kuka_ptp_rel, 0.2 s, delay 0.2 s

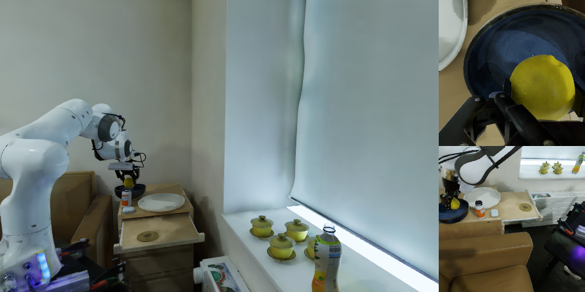R joints 29 62 16 -65 -23 142 14, 650 534 141, 24 19 -95, -56 83 3, 59. Camera -204 -847 558, 77 62 -13, 62 -78 -1

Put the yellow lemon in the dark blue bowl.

PTP_REL {A1 0.18, A2 1.77, A3 -0.18, A4 1.35, A5 -0.09, A6 0.63, A7 0.09}
GRIP(19.0)
